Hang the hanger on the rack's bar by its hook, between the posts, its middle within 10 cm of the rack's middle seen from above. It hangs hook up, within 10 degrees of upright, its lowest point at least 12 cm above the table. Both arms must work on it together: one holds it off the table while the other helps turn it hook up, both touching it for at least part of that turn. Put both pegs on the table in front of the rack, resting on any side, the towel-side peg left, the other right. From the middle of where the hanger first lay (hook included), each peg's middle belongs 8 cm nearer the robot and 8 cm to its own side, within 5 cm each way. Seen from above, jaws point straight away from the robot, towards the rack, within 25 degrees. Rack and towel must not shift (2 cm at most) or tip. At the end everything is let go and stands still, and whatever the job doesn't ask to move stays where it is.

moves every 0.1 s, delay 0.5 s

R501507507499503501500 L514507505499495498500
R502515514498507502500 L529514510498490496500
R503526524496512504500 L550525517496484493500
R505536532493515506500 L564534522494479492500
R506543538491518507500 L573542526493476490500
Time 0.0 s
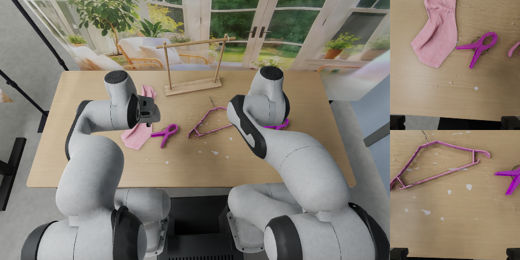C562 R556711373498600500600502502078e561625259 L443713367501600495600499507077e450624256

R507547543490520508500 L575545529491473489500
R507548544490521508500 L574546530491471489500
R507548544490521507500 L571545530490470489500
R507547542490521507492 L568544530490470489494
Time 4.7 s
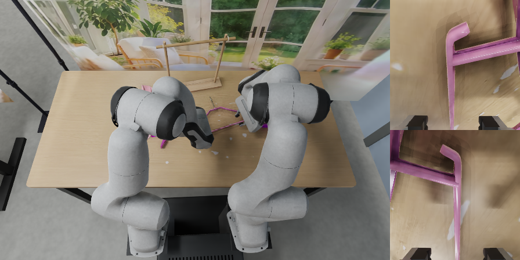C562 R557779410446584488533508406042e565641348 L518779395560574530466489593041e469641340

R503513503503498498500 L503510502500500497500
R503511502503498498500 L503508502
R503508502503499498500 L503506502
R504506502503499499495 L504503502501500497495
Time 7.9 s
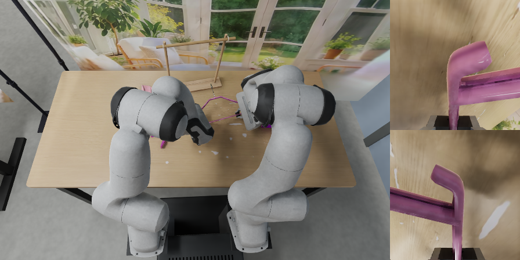C562 R554771418441579519526540412006e567637343 L514771406558566547473460588006e469638337

R471461523525501504500 L470461527526503504500
R471462526526500505500 L470462529526502504500
R470465529526499505500 L469464530526501503500
R470468531526498505500 L469466531526501503500
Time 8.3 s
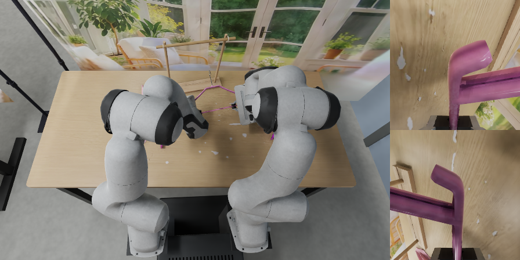C562 R547759425439568541519563424006e565632337 L506760415557556561481437576006e465633332

R470471532527498505500 L469469531526500504500
R470475534527498506500 L470472531526500504500
R472481535527498506500 L472477531525499505500
R475485536526498506500 L475481531525499505500
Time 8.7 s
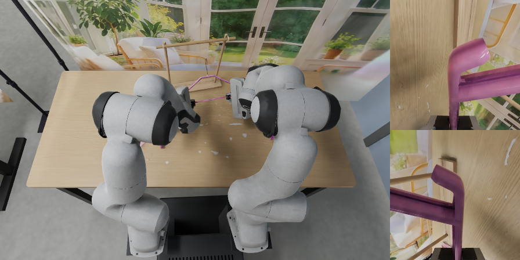C562 R538748434437550560513583445006e564631335 L497749426556539573488417554006e462632330

R479490536526498505500 L479487531525499505500
R481494535526498505500 L482491531525499505500
R485498534522498505500 L485496529521499504500
R487501533518497504500 L488499527517498503500
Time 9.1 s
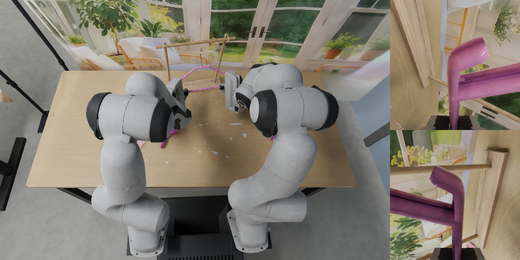C562 R529739443434528570507595469006e564632338 L488741436555521581493405529006e459632332

R492502525512498503500 L492501519510498502500
R495501517508498502500 L496501512505499501500
R497499510505499501500 L498499506
R498497506503499501500 L498498502
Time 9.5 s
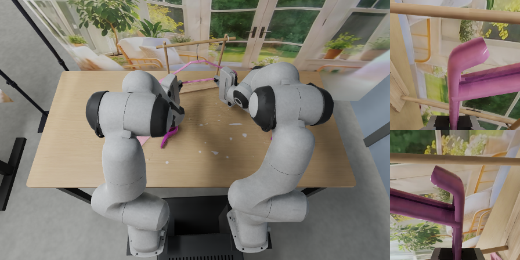C562 R524737451433509573503600491006e564637343 L483737443553505585498400507006e458635335

R498496504 L499498500
R498496503 L499498500
R498497502 L499499499
R499498502
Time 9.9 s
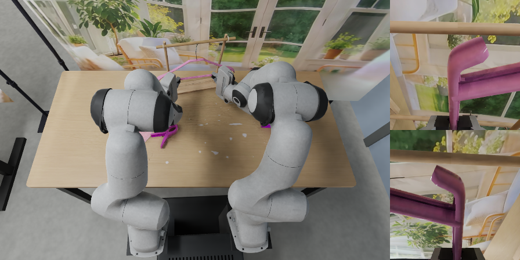C562 R522738456432501573500600499006e566641349 L481738448552500585501400499006e459638339

hold
hold
hold
L501500498
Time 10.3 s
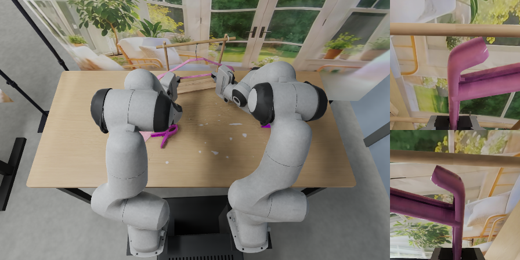C562 R522737457431500573500600500006e565642349 L481737448552499586501400498006e459638340

hold
hold
hold
R498500509 L498500508
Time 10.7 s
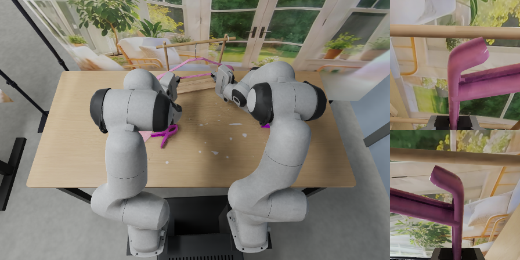C562 R522737457431499573500600501006e565642350 L481737449552499586500400499006e458638340

R495499518 L495499517
R493501526 L493501526
R493504530499501500500 L492504531499502500500
R495507526 L494507528
R497512522497501499500 L496512525497501499500
R499514518497501499500 L498515521497501499500
R500515515497501499500 L499515518497500499500e497515515
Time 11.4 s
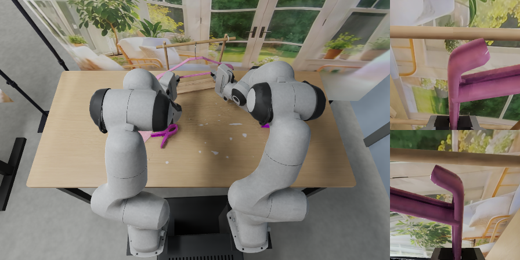C562 R521736460431497572499600503006e565644351 L480736451552498586501400497006e458639341

R500513513497501499500 L499513516e496513513
R500512510 L499512513
R500511507 L499511510
R500511505 L499512508
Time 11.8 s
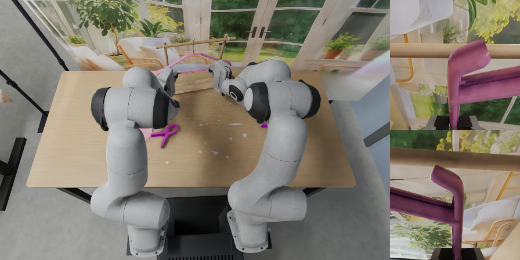C562 R519738466431497572499600503006e564647354 L478738456552498585501400497006e457642344

R501512504 L500512507
R501510504 L500510507
R500506503 L500507507
R500504503 L499504506e495505505
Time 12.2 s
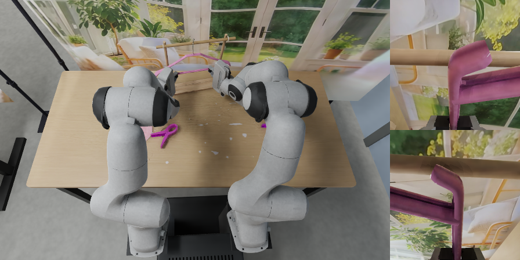C562 R518741468431497572499600503006e564650357 L478741459552498585500400498006e456645347

R500502502 L499503506e495504504
R500501502 L499502506
R500502502 L499502505
L499502504
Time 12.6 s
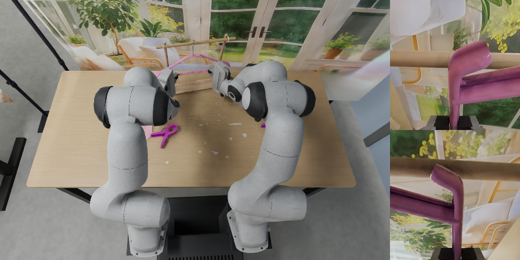C562 R518744469431498573499600502006e564652358 L478744459553499585500400498006e456646348

L499501503
L499501502
hold
hold
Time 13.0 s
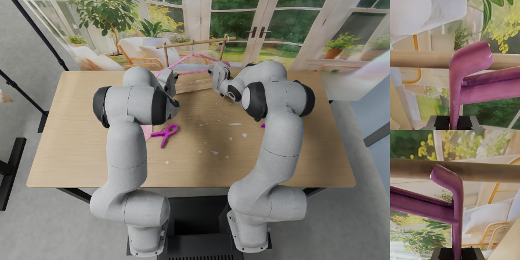C562 R518744469431498573499600502006e564652358 L478744460553499585500400499006e455647349

hold
hold
R500500499500500501517 L499499501500500500518
R500499499500500501517 L500499501500500500518
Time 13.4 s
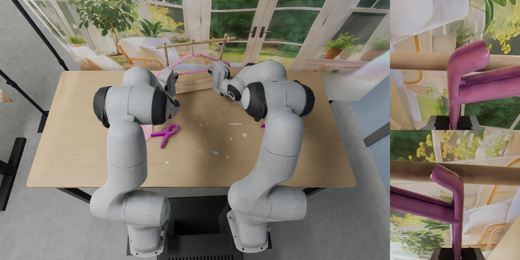C562 R519744470432499573500600501006e564652358 L478745460553499585500400499006e455647349

R500499499500500501513 L500499500500500500513
R499498499 L503501498
R499498499 L505502497
R499498499 L505502497
R499498499 L504501497
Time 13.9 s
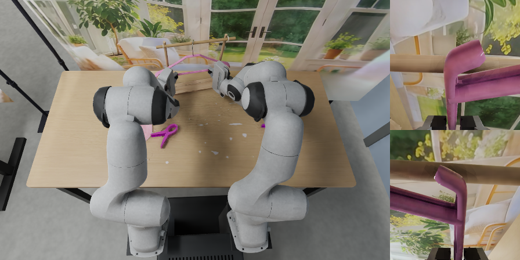C562 R519745470432500573501600501024e564652358 L477744461552499585500400499025e455647349

R499498499 L503501497
R501498491500500500508 L503501485500501500511
R503498484500500500508 L504501473500501500511
R507499473499500498507 L504501463502507507506
